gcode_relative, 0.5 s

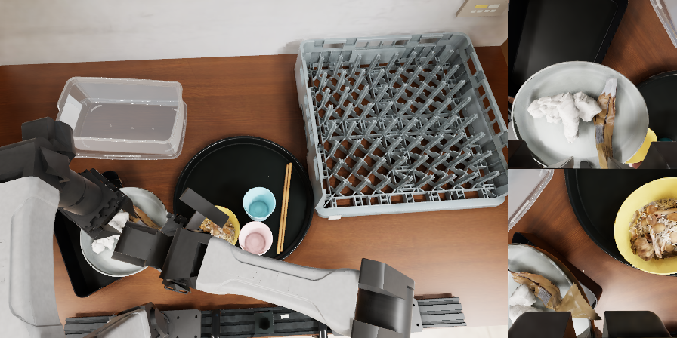R 144 215 143, 33 31 -89, -50 -74 -45, 3. L 201 266 196, 2 -2 -100, 76 -65 3, 39. Camera 69 22 794, 36 -2 -93, -5 -100 0

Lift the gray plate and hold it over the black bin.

T1 G91 G1 X-8.5 Y9.8 Z-1.5 A0.3 B0.0 C-0.8 S0.0
T2 G91 G1 X-2.5 Y-3.7 Z-2.2 A0.0 B0.7 C0.2 S38.6
